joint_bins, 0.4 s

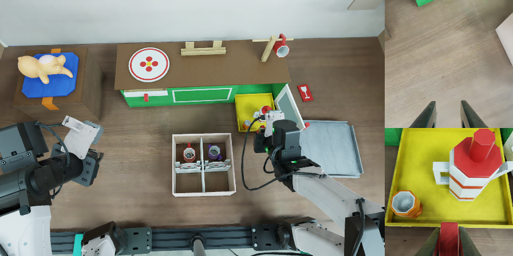R joints 7 78 23 10 5 4, 323 -220 61, 70 1 -72, 2 -100 0, 12. L joints 18 57 62 -72 20 38, 214 261 230, 46 -20 -87, -40 -92 0, 19. Camera 68 28 791, 35 -1 -94, -3 -100 0

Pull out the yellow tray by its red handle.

127 128 127 129 127 127 91 128 128 128 128 128 128 55
